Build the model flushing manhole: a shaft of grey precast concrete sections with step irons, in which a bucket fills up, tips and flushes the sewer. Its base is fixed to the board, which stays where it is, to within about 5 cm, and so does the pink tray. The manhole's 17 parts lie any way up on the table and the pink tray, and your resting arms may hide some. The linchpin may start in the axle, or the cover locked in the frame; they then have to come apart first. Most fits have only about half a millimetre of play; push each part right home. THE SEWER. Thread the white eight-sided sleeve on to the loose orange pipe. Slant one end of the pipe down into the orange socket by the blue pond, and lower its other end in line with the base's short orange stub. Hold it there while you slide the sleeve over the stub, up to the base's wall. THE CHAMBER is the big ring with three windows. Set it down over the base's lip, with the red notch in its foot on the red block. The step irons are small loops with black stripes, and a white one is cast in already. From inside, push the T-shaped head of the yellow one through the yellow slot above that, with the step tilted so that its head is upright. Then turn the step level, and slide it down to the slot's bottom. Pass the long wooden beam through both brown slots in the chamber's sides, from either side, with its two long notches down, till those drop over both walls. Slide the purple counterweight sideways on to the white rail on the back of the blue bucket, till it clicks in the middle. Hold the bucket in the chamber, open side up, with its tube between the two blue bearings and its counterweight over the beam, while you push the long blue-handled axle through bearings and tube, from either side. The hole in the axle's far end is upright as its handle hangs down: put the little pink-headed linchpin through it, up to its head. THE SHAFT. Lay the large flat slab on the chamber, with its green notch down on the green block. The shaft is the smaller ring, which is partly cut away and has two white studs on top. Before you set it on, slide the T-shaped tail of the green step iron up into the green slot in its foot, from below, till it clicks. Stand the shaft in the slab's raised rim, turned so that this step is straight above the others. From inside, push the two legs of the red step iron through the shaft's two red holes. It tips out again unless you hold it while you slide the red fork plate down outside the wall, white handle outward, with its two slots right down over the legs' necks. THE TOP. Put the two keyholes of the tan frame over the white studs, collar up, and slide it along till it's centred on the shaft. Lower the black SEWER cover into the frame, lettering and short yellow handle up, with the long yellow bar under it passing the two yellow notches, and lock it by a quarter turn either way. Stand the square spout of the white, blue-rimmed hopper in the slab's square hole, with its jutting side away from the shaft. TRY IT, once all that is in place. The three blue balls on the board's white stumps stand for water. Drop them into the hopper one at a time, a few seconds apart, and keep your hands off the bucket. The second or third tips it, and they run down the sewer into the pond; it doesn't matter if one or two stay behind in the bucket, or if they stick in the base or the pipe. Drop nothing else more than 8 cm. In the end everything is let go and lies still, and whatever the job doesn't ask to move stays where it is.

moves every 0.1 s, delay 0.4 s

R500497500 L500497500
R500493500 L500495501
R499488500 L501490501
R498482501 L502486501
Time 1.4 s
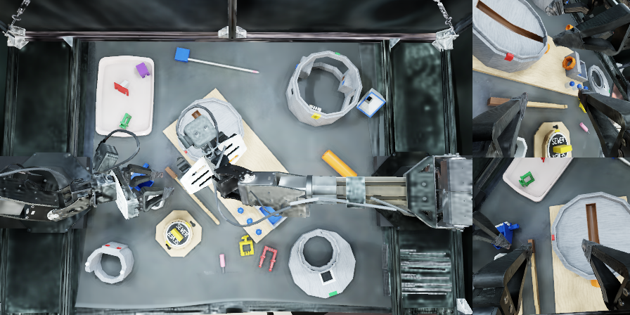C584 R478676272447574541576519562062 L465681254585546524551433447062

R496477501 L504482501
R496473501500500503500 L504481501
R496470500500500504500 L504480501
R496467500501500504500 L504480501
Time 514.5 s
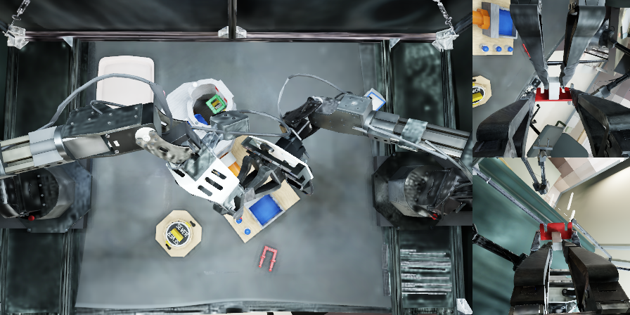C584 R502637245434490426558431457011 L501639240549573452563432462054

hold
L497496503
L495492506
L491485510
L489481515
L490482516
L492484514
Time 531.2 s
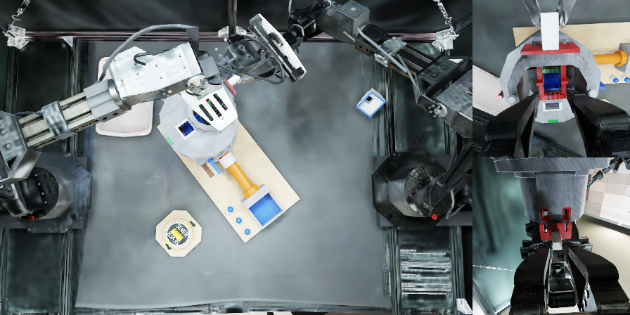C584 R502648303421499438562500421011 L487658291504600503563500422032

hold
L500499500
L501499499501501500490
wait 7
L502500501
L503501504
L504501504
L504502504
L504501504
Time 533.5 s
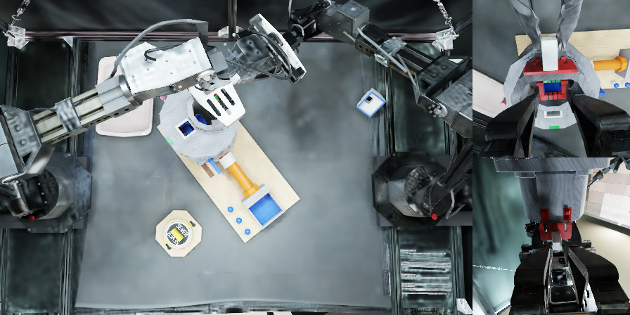C584 R502648303421499438562500421011 L491658294504600504562501421032

hold
hold
hold
hold
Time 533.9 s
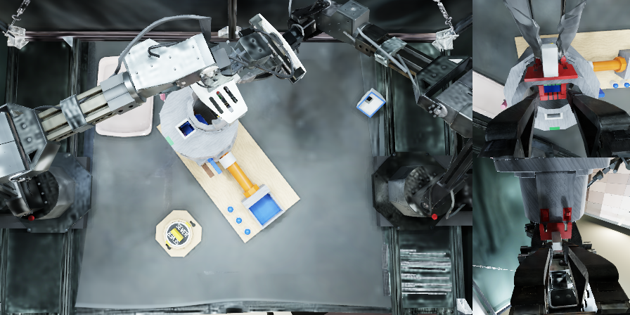C584 R502648303421499438562500421011 L491658295504600503562500421032

hold
hold
R500501499498499501490
R500503498497499502490
R500506499497499501490
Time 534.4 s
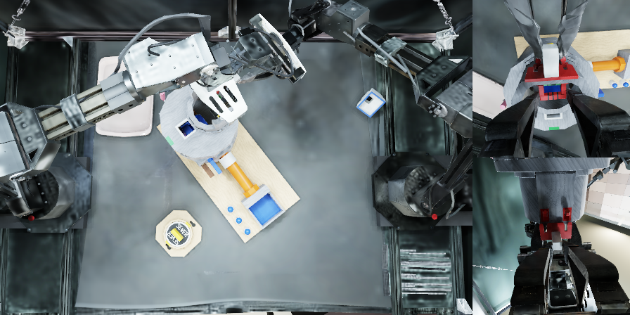C584 R502648303421499438562500421011 L491658295504600502562499421032

R499510500
R499511500
R499510500
R499508500
R499509500
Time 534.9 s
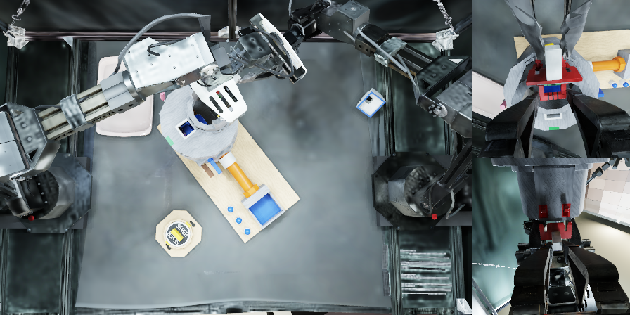C584 R502647303422497438562500422011 L491658295504600502562499421032

R499509500
R499509500
R499506499
R500504499
R500503499
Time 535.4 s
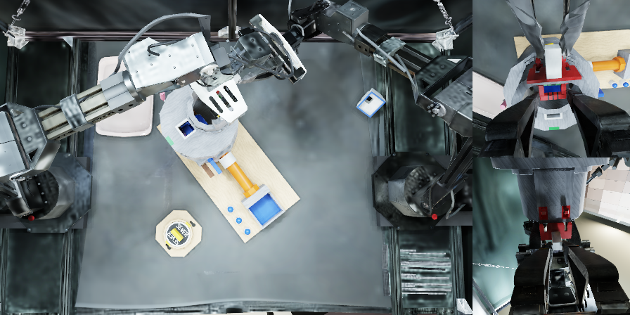C584 R502648303422497438563500422011 L491658295504600502562499421032

hold
hold
hold
hold
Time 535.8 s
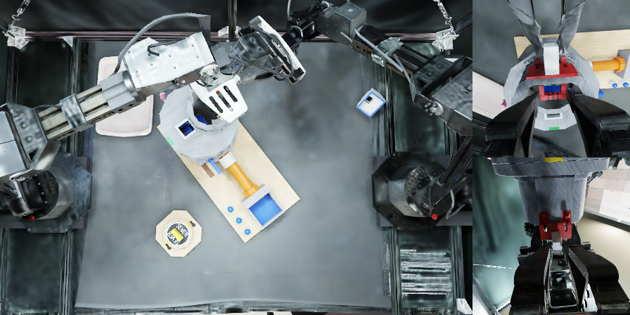C584 R502650303422497438563499422011 L491658295504600502562499421032

hold
R499500499499500501490
R499501499
R499502498
R500503499
R500504499
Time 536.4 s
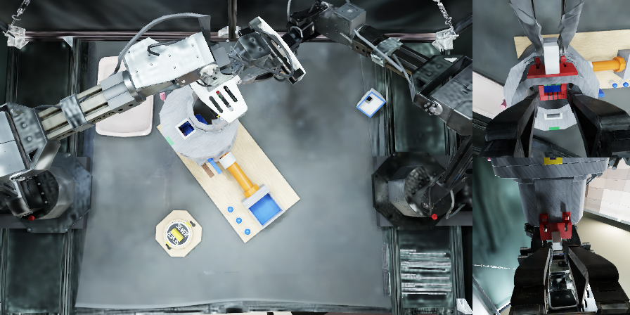C584 R502650303422496438562498422011 L491658295504600502562499421032

R500503500
R500504500
R499503499
R500502499
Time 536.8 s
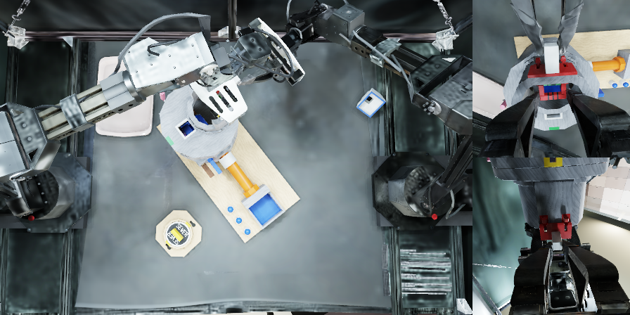C584 R502651303422496438562498422011 L491658295504600502562499421032

hold
hold
hold
hold
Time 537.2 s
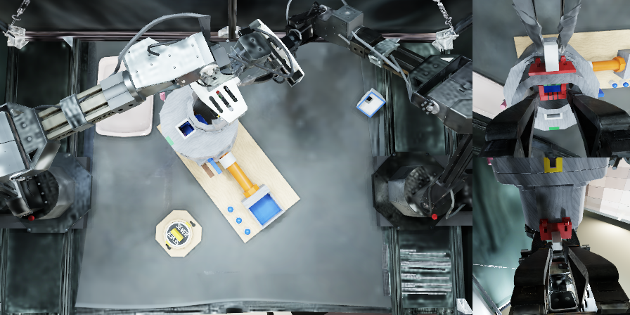C584 R502652303422496438562498422011 L491658295504600502562499421032

R500502500
R500503500499500501490
R500505500
R500506500
R500506500
R500506500500499500490
R500505500
R500504500
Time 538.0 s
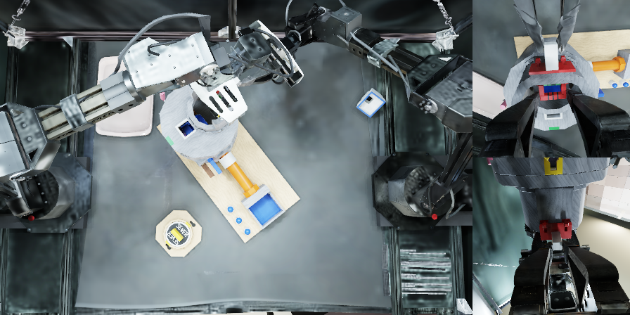C584 R502653303422494438562498422011 L491658295504600502562499421032

R500502499
hold
hold
hold
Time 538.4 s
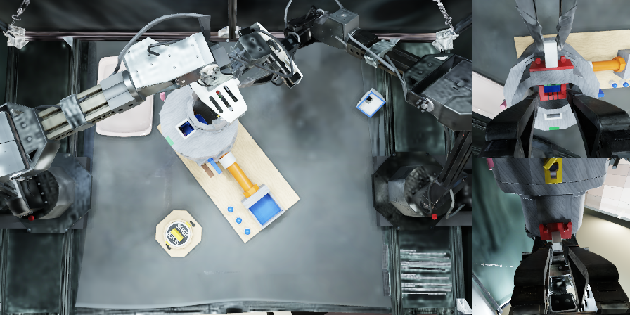C584 R502655303422493438563498422011 L491658295504600502562499421032

R500500499500500500516 L500501500500499500514
R500500499500500500516 L500500500500500500507
R500500500500500500512 L500501500500500500505
hold
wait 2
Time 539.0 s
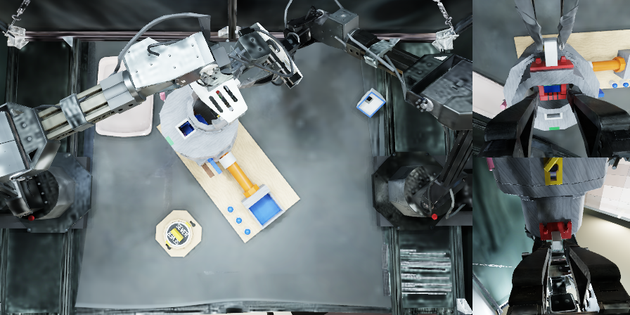C584 R502655303422493437563498422023 L491658295504600503562499422038

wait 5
L500501498
hold
hold
hold
hold
R504500503 L500497499
R509500506 L500495499
R518501514499499497500 L500488498
R525501521499498493500 L501480498500501499500
R514483513498499482500 L503469489501510498500
R499463501499499473500 L506461479502520497500
